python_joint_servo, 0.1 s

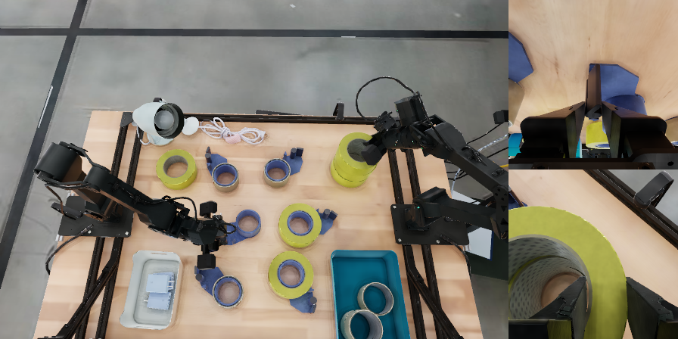R joints -61 57 36 -36 -9 -14, 213 -315 137, 41 41 -82, 71 -71 0, 25. L joints -16 92 36 0 -11 -17, -73 116 43, 2 -57 -82, 100 4 -1, 19. Camera -305 20 1040, 42 1 -91, 2 -100 0
right.servo_j([-1.062, 0.988, 0.624, -0.621, -0.165, -0.252])
right.gripper.move(0.025)
left.servo_j([-0.281, 1.612, 0.637, -0.001, -0.186, -0.294])
left.gripper.move(0.019)

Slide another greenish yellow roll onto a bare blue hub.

right.servo_j([-1.064, 0.986, 0.624, -0.622, -0.166, -0.252])
right.gripper.move(0.000)
left.gripper.move(0.000)
